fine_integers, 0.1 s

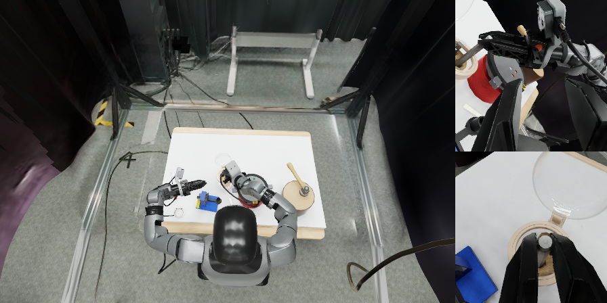R 376 42 169, 63 54 -55, 64 -77 -2, 12. L 289 135 244, 34 -94 -8, -52 -26 81, 36. Camera -124 22 1224, 50 1 -87, 2 -100 0
37603,4242,16932,-23555,-8426,-12561,1161,28905,13508,24443,16872,-2255,7269,3568

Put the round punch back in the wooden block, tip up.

37603,4267,16143,-23570,-8453,-12542,0,28897,13516,24433,16866,-2260,7266,3622
